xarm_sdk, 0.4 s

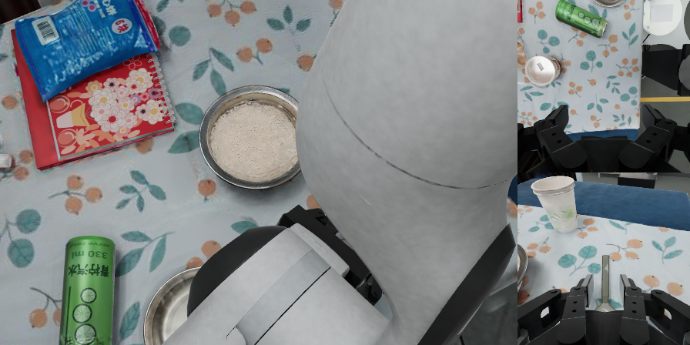R 311 -209 35, 30 -77 -57, -93 -36 0, 31. L 323 254 298, -4 1 -100, -100 2 4, 85. Camera 152 3 782, 34 -18 -92, -45 -89 1
right.set_servo_cartesian([311.4, -209.0, 35.1, -179.8, -55.2, -69.1])
right.set_gripper_position(311)
left.set_servo_cartesian([322.9, 254.0, 297.6, 178.0, 0.4, -90.9])
left.set_gripper_position(849)

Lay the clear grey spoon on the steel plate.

right.set_servo_cartesian([313.7, -214.6, 20.3, -180.3, -54.0, -69.6])
right.set_gripper_position(211)
